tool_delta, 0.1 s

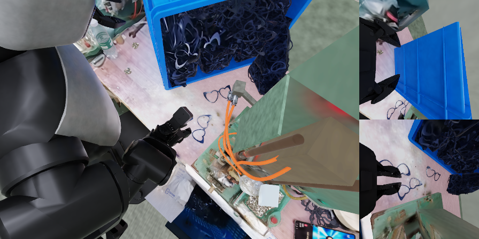R 31 794 192, 44 82 36, 64 -1 -77, 15. L -204 580 584, 80 56 23, 25 3 -97, 92. Camera 858, 0 96 27, 100 0 0

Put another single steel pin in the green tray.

R530451534502501499501
